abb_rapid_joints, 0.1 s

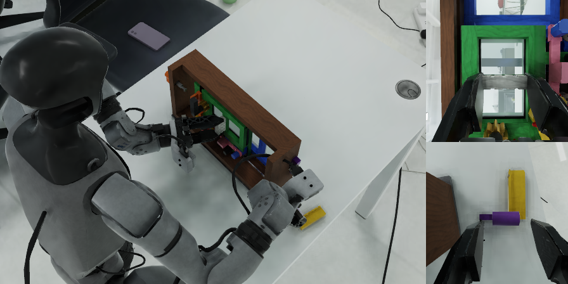R joints -22 -40 -9 -1 86 71 -51, 296 -264 50, 48 -11 -87, -24 -97 -1, 48. L joints -64 35 -105 -12 2 52 51, 315 -30 109, 82 -58 1, 1 0 -100, 42. Camera -168 -475 1054, 40 38 -84, 69 -72 0
T_ROB_R: MoveAbsJ [-22.3,-40.3,-8.7,-1.0,86.4,71.0,-51.0], vmax, fine, tool0;
T_ROB_R: g_MoveTo 48.3;
T_ROB_L: MoveAbsJ [-63.8,35.0,-104.6,-12.1,1.7,52.4,51.5], vmax, fine, tool0;
T_ROB_L: g_MoveTo 42.0;

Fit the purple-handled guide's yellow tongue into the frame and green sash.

T_ROB_R: MoveAbsJ [-22.7,-40.2,-7.7,-0.3,84.2,70.0,-49.1], vmax, fine, tool0;
T_ROB_R: g_MoveTo 49.3;
T_ROB_L: g_MoveTo 0.0;
